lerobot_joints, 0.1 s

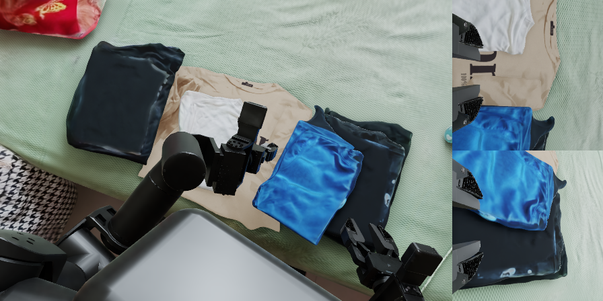R joints 50 -4 -21 -144 -15 48 19, 253 -291 140, 68 17 -71, 9 -99 -15, 43. L joints 1 5 -23 -117 61 64 59, 375 7 121, 50 -17 -85, -7 -99 16, 34. Camera 158 23 935, 21 7 -98, 32 -95 0
{"right_j1.pos": 49.8, "right_j2.pos": -4.4, "right_j3.pos": -20.9, "right_j4.pos": -144.3, "right_j5.pos": -14.7, "right_j6.pos": 48.1, "right_j7.pos": 19.1, "right_grip.pos": 52, "left_j1.pos": 1.1, "left_j2.pos": 5.2, "left_j3.pos": -22.9, "left_j4.pos": -117.0, "left_j5.pos": 61.0, "left_j6.pos": 63.7, "left_j7.pos": 58.9, "left_grip.pos": 41}

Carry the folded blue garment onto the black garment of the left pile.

{"right_j1.pos": 57.5, "right_j2.pos": -1.7, "right_j3.pos": -18.8, "right_j4.pos": -147.1, "right_j5.pos": -18.7, "right_j6.pos": 47.0, "right_j7.pos": 15.1, "right_grip.pos": 42, "left_j1.pos": -5.2, "left_j2.pos": 6.5, "left_j3.pos": -24.7, "left_j4.pos": -113.8, "left_j5.pos": 65.6, "left_j6.pos": 63.5, "left_j7.pos": 57.2, "left_grip.pos": 42}
